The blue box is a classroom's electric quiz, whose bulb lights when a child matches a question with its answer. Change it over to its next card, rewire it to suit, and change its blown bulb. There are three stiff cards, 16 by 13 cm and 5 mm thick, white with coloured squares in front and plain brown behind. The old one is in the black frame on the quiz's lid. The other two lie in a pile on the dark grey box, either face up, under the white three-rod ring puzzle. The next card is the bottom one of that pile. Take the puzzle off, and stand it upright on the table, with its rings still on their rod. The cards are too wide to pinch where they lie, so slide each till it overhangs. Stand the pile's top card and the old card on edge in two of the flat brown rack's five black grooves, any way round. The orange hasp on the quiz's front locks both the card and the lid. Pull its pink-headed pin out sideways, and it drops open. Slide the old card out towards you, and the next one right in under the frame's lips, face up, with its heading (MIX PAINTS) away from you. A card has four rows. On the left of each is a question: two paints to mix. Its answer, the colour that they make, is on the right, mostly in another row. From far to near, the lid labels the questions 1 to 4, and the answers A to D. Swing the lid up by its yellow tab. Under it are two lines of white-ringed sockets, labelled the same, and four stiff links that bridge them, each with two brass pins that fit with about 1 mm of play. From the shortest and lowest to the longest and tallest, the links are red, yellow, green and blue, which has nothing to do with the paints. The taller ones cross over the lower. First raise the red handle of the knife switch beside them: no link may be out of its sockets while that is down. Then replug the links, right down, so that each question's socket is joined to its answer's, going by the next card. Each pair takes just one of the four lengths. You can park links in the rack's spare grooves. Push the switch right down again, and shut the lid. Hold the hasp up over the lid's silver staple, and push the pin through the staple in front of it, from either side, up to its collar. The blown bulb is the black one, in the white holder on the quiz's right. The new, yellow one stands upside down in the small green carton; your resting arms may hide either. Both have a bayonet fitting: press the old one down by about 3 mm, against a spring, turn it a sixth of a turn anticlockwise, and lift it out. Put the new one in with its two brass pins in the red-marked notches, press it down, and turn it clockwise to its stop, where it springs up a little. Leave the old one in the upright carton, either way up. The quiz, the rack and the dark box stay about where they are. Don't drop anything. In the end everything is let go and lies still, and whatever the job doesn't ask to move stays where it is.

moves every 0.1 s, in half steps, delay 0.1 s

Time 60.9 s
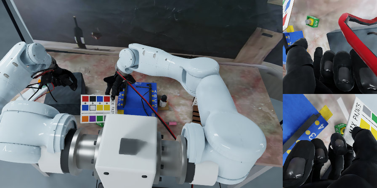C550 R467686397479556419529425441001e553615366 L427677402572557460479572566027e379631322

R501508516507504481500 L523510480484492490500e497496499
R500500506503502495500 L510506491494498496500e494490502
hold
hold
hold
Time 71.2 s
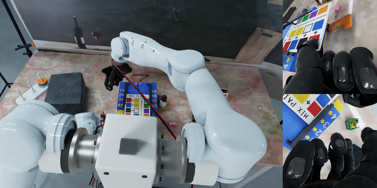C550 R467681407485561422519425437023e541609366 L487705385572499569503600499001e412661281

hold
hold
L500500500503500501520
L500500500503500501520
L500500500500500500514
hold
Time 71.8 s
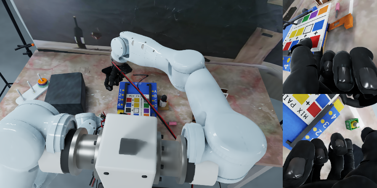C550 R467681407485561422519425437023e541609366 L487705385572498569503600499017e412661281

hold
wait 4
L482500483
L464498467
L457494459487506487500
L459488458477512476500
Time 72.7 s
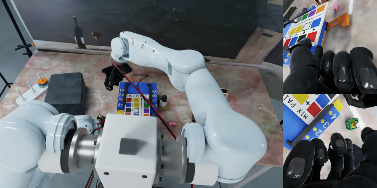C550 R467681407485561422519425437023e541609366 L484705382572498569503600499018e409659279

L465462471474516477500e438468518
L478440478471518482500e443474533
L507420489476522497500
L529416499478524509500
L551426507488524523500e451492634
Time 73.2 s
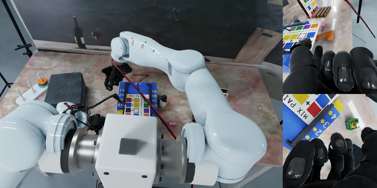C550 R467681407485561422519425437023e541609366 L480693373582504557517593469018e398653286

L556448505493526538500e446476671
L564470503503524543500
L570484507511518541500
L576500501517510528500e546516598
L577510498523504520500e541508575
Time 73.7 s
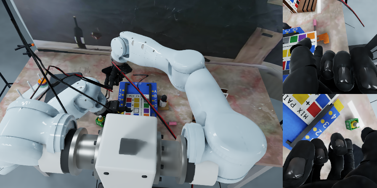C550 R467681407485561422519425437023e541609366 L494685375584531545484593467018e396654315

L565532487525498507500
L562542482528492495500
L543556471525488481500
L535556466525486473500e482502432
L515552470516488478500e480494450
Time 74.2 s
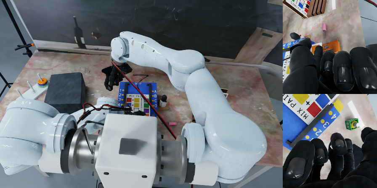C550 R467681407485561422519425437023e541609366 L509692375580514558489599492018e402659316

L510542474510494484500
L503524495506496492500
L499516504501498497500
L500504519
L500498527
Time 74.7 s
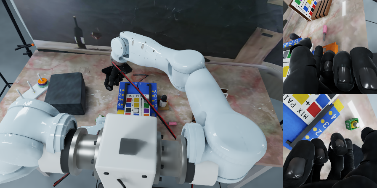C550 R467681407485561422519425437023e541609366 L510699373578502563499600499018e400658310

L502498537
L502498546
L499498557
L499498563
L501498561
